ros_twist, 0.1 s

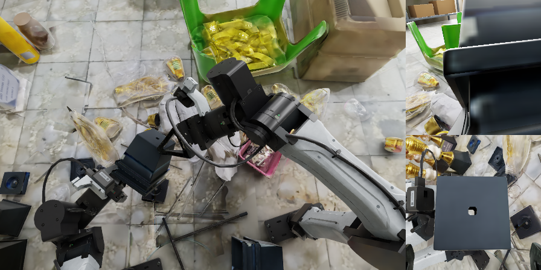R 288 20 302, 6 87 -50, 39 -48 -79, 94. L 296 141 220, 56 -83 -5, -83 -56 -6, 6. Camera 148 1 765, 28 -9 -96, -30 -95 0

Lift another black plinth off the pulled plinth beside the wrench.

right_twist: {linear: {x: 0.041, y: 0.125, z: -0.033}, angular: {x: 0.13, y: -0.04, z: -0.05}}
right_gripper: {position: 0.095}
left_twist: {linear: {x: 0.000, y: 0.000, z: 0.000}, angular: {x: -0.02, y: 0.04, z: 0.00}}
left_gripper: {position: 0.000}
